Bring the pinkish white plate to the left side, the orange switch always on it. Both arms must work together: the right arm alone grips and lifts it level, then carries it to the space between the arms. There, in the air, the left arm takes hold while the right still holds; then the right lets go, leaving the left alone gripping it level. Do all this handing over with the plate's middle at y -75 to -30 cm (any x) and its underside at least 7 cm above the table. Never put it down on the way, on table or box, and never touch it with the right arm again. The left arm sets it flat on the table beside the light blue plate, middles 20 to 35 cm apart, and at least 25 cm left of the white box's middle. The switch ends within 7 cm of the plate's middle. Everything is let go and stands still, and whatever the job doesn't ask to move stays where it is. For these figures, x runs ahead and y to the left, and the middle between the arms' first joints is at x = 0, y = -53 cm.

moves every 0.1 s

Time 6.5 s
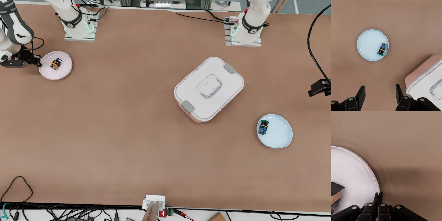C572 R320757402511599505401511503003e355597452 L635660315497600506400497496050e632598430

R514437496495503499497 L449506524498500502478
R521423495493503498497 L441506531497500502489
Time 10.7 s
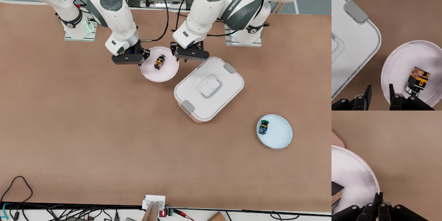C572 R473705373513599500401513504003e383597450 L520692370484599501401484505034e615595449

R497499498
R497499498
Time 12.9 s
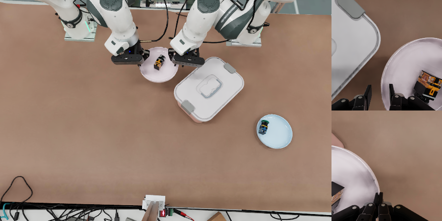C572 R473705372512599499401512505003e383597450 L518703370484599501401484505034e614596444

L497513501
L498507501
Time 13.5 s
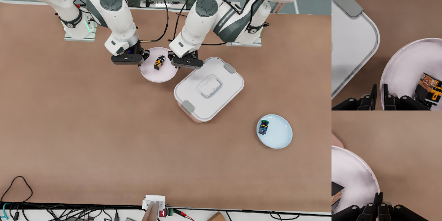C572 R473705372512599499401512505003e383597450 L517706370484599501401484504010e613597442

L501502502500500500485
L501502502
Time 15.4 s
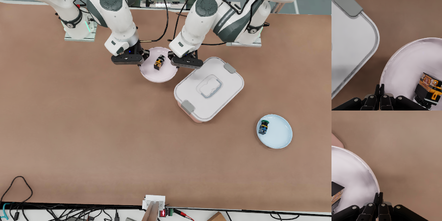C572 R473705372512599499401512505003e383597450 L517706370484599501401484505004e613597442

R500499500500500499531
R500499500500500499531
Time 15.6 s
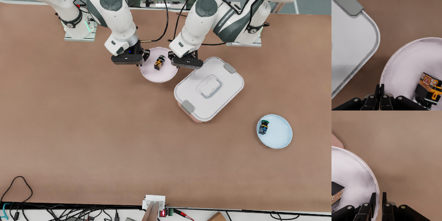C572 R473705372512599499401512505021e383597450 L517707370484599501401484505004e613597442

R500500500500500499519
R500500500500500500507 L498496498
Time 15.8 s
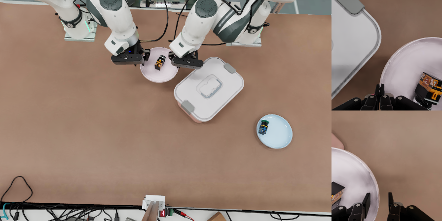C572 R473705372512599499401512505034e383597450 L518707371485599502401485504004e613597442

L498496498
L498496498
L498496498
L498496498
L498496498
L498496498
L499496499
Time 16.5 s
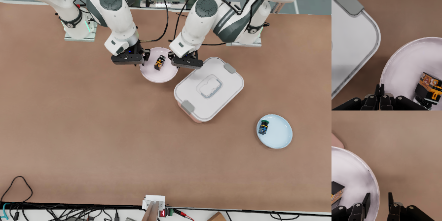C572 R473705372512599499401512505034e383597450 L517707370484599501401484504004e613597442

R498490500 L499497499500500499496
R497480500 L500497499500500497496
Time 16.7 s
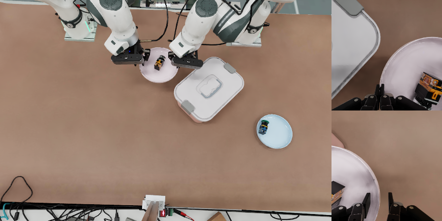C572 R473705372512599499401512505034e383597450 L517707370484599501401484504004e613597442

R492462501 L500498500500500497496
R489447501 L500498500500500497496
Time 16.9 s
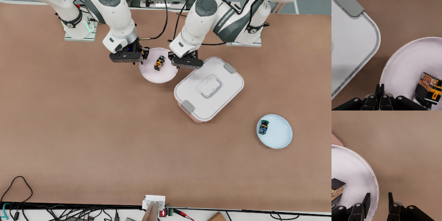C572 R471700372511599499401511505034e381597453 L517706370484599500401484504004e613597442

R478443501 L507499501500501497496
R469445502 L514500502500501497496
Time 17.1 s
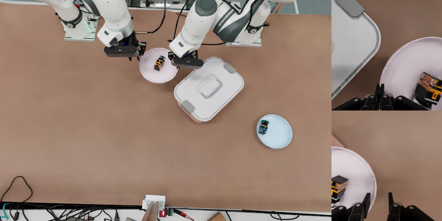C572 R468691372510599498401510506034e379596457 L517706370485599500401485503004e613597442

R465459503502499498500 L529500502501501497496
R465472503502498497500 L544500502
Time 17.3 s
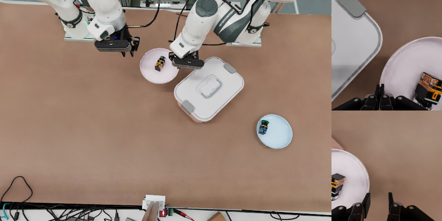C572 R462684372510599497401510506034e376595461 L519707369485599501401485503004e614597442

R473485504502498497500 L564499503
R480493505502498498500 L578497505
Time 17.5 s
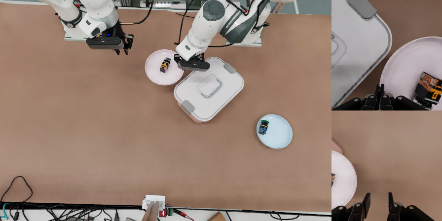C572 R457681371510599497401511507034e374595464 L527707368486599502401485503004e615596445

R490499506502497498500 L591496508
R497500506502497498500 L598495510
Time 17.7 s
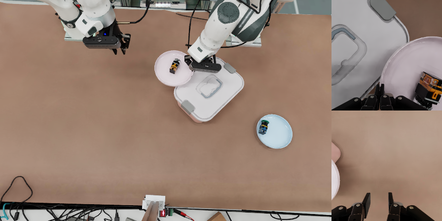C572 R455681372510599497401510507034e373595466 L539707367486599502401486503004e617595451

R501501506502497497500 L601495512
R502500505502498497500 L601495513
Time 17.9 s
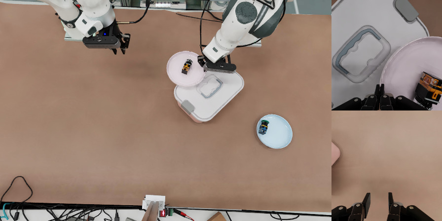C572 R455681372510599497401510506034e373595466 L553707366487599502401487503004e620594459

R502500504502498497500 L600496514
R502499504502498497500 L597496514
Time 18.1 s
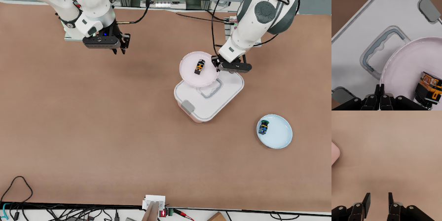C572 R455681372510599497401510507034e373595466 L568707366488599501401488503004e622594466

R502499503502498497500 L595497514
R502499503502498497500 L593497514
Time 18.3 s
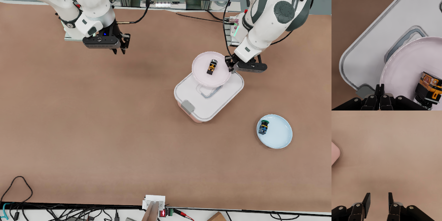C572 R455681372510599497401510507034e373595466 L579707366488599501401488503004e624595470

R502499503502498497500 L592498514
R502499503502497498500 L592498513
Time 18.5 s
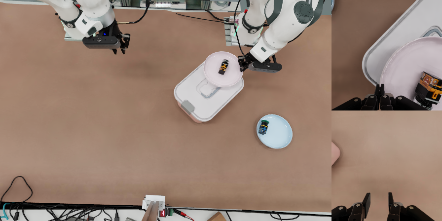C572 R455681372510599497401510507034e373595466 L593707366486599501401486502004e625595474

R502499503502497498500 L593498513
R501499503502498498500 L592498513
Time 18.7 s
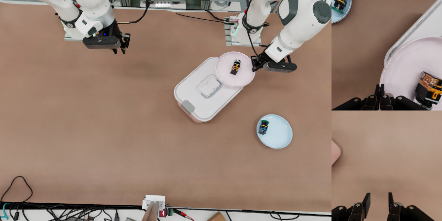C572 R455681372511599498401511506034e373595466 L611707366486599500401486502004e626596477

R502499503 L591499512500503500496
R501499502 L590499512500503500496
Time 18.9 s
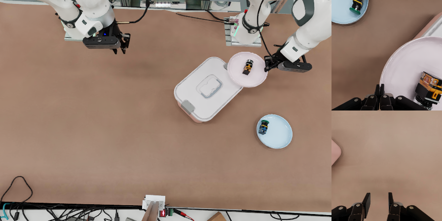C572 R455681372511599498401511506034e373595466 L625706366486599500401486502004e627596477

R501499502 L589500512500503500496
R501499502 L587502511501503500496
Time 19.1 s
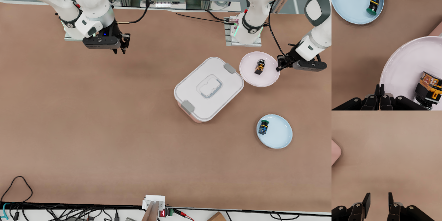C572 R455681372511599498401511506034e373595466 L639706366486599498401487502004e628596477

R501499502 L584512509502503500496
R501499502 L583522505503503500496
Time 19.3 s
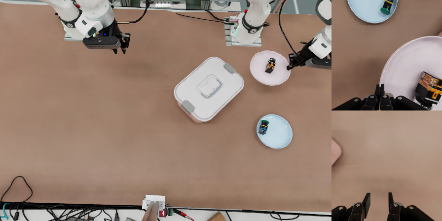C572 R455681373512599499401512506034e373595466 L652707368486599497401486502004e628596476

L575543501503503500496
L568561497504503499496
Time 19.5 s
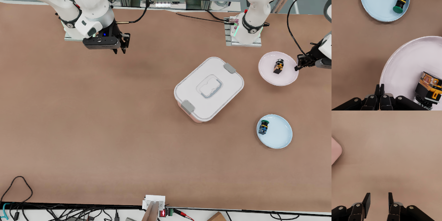C572 R455681373512599499401512505034e373595466 L661710369486599496401486502004e630595473

L550580496504504499496
L535591497505504499496
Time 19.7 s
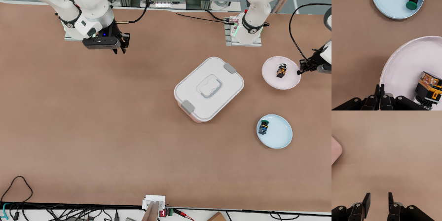C572 R455681373512599500401512505034e373595466 L671722368487599497401487502004e634594461

L519589497504504500496
L508584498503503501496
